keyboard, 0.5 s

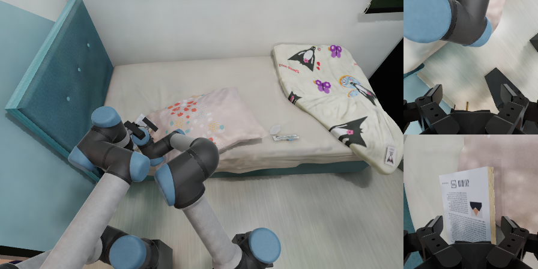R -365 1010 698, -25 74 63, 70 58 -42, 85. L -307 787 397, -1 100 -1, 79 0 -61, 85. Camera 1088, -2 83 55, 100 2 0

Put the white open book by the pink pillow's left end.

R> d48 r57 s12
